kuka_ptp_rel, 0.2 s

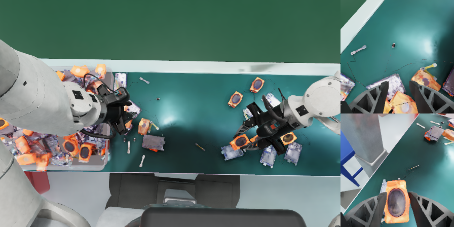R joints -40 -10 14 -119 21 -5 67, 210 -165 90, -31 55 -77, 86 50 1, 32. L joints 137 76 -81 -130 -104 -26 1, 304 160 71, 24 -43 -87, -87 -49 0, 29. Camera 115 40 757, 25 0 -97, 2 -100 0

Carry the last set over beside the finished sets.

R: PTP_REL {A1 -1.39, A2 -4.40, A3 -1.39, A4 5.13, A5 -2.50, A6 -1.51, A7 -1.53}
R: GRIP(21.8)
L: GRIP(29.7)
